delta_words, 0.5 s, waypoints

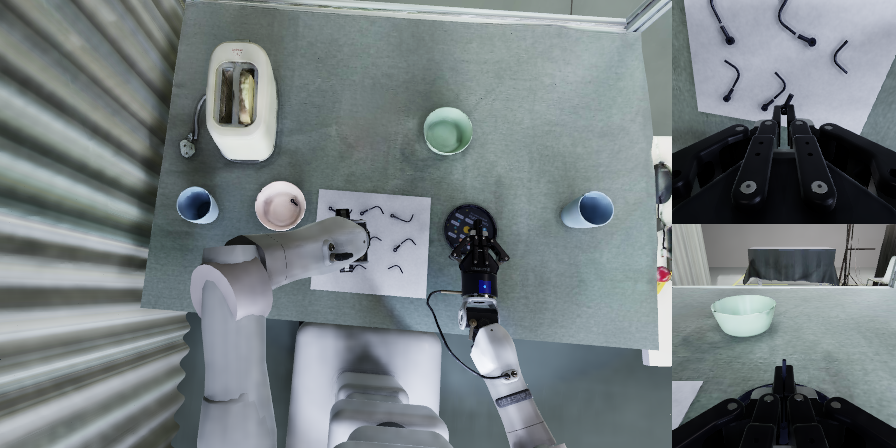R 318 989 149, 8 17 98, 100 0 -8, 4. L 9 966 111, -10 99 10, 6 11 -99, 8. Camera 1049, 0 99 15, 100 0 0

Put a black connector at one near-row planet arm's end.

R right 0 tipaway 0 close 4 L right 60 down 22 near 49 ccw 20 tipright 3 close 3
